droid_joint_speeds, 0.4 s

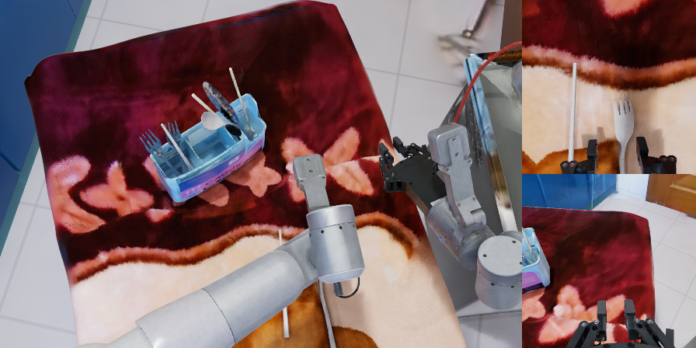R joints 35 60 -77 -103 68 -7 -30, 511 -200 184, 88 23 -42, 25 -97 0, 17. L joints -50 1 83 -69 -129 20 77, 388 -63 64, 14 0 -99, 2 -100 0, 37. Camera 177 63 1097, 34 -6 -94, -18 -98 0

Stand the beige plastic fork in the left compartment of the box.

[-0.02, -0.01, -0.01, 0.04, -0.01, -0.05, 0.03, 0.74, -0.04, -0.07, 0.09, 0.16, -0.08, 0.03, -0.08, 0.47]
